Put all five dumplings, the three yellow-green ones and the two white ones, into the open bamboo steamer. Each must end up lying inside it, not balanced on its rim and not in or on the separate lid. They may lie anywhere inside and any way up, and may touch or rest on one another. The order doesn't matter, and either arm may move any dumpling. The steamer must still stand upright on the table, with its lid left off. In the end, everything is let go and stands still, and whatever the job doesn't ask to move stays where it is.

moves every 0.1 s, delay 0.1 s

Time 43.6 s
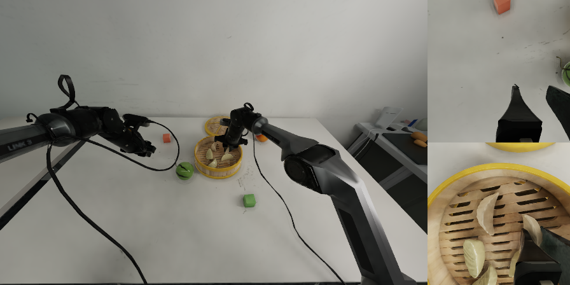C543 R518623372487596523599513500017 L438600342502591541597508478038

R498497505
R498496505
R498496505
R498496505
R499497503
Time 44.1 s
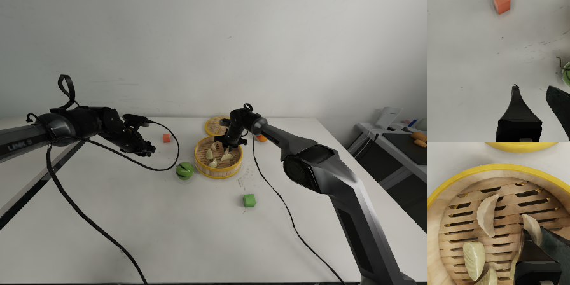C543 R517623373487596525599514501017 L438600342502591541597508478038

R499499502
hold
hold
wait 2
R500500500500500500525
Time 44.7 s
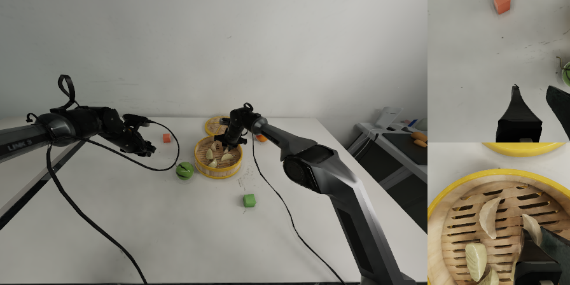C543 R517623373486596525599514501020 L438600342502591541597508478038

R500500500500500500525
R500499500500500500518
hold
R503488496
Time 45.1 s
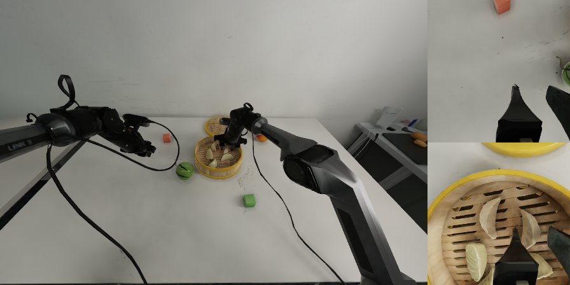C543 R517622373486596526599514501040 L438600342502591541597508478038

R506477493
R516462481
R525450470
R532451461500500499500
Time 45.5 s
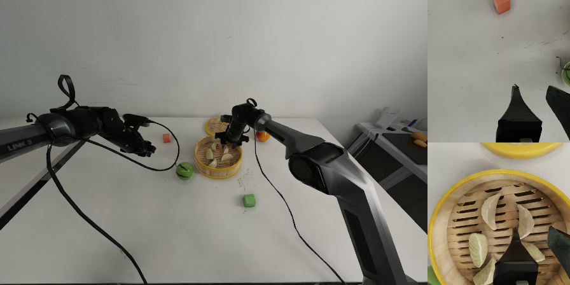C543 R520613368486596526599514502040 L438600342502591541597508478038

R537457458
R534472463
R528482470
R517491483
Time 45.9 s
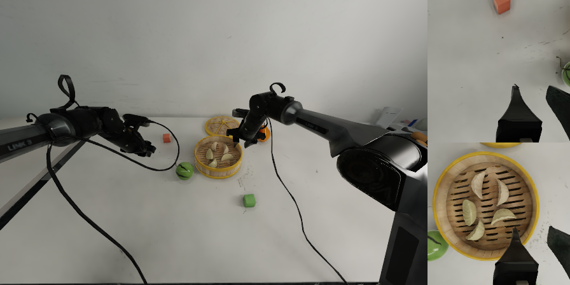C543 R531602356487596526599513502040 L438600342502591541597508478038

R508495492
R503497497
R502498498
R502497499
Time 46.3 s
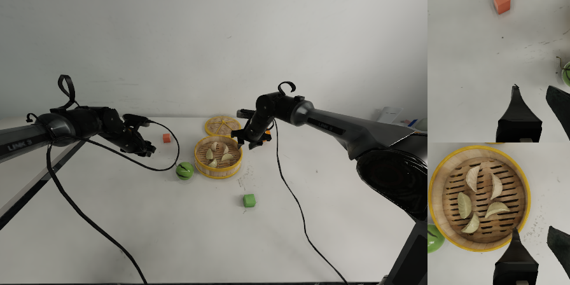C543 R532601354487596526599512502040 L438600342502591541597508478038

R502497499
R502497499
R501498499
hold
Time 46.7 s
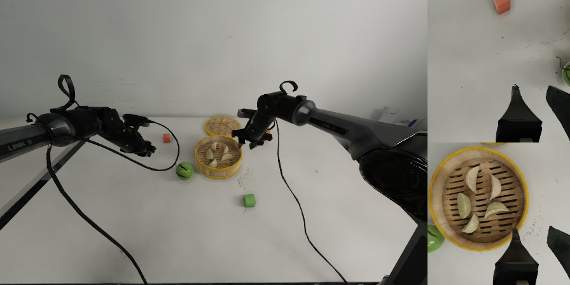C543 R533600354487596526599513502040 L438600342502591541597508478038

hold
hold
hold
hold
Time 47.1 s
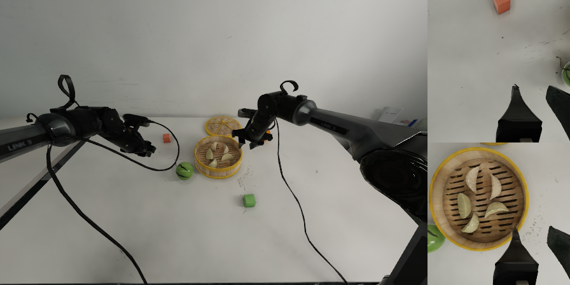C543 R533600354487596526599513502040 L438600342502591541597508478038

hold
hold
hold
hold
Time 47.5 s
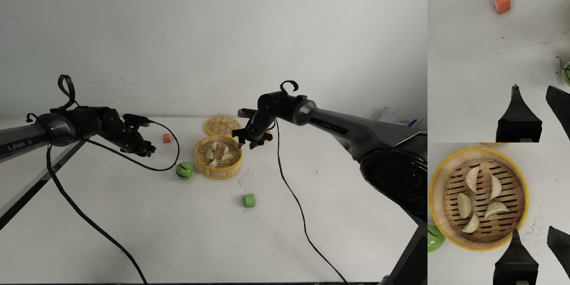C543 R533600354487596526599513502040 L438600342502591541597508478038

hold
hold
hold
hold
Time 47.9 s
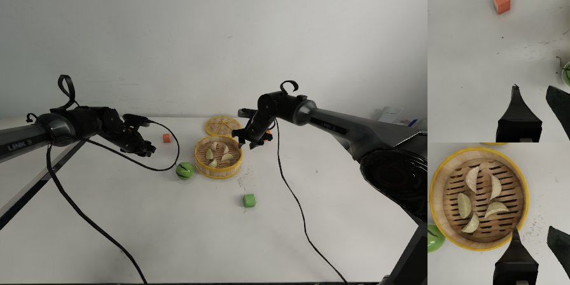C543 R533600354487596526599513502040 L438600342502591541597508478038

done
